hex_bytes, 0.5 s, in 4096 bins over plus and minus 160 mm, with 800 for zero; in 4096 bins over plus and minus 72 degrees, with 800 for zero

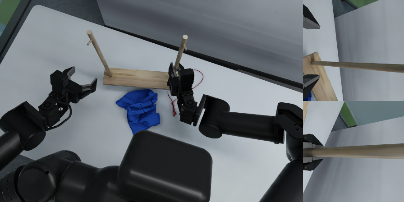R 92 854 354, -16 36 92, 99 2 16, 15. L -252 836 317, 39 44 81, 89 5 -45, 89. Camera 1122, 0 97 24, 100 0 0

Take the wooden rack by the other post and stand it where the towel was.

663D1A47A79780082EFFF6CEB6396C74A5EC93E0F2
